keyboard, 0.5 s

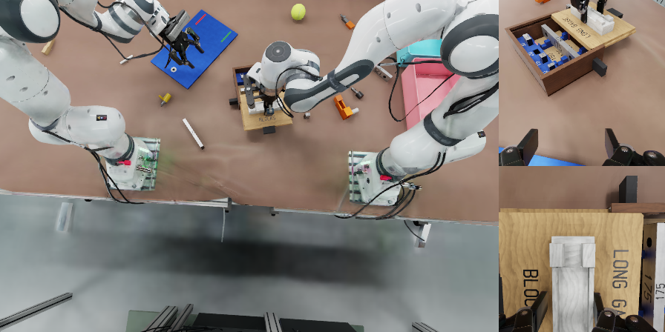R 72 951 463, -3 100 0, -15 -1 99, 51. L -212 909 653, 61 73 -31, -45 0 -89, 73. Camera 1035, 0 98 22, 100 0 0

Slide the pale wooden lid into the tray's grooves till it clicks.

R> a3 r1 w20 i2 x1
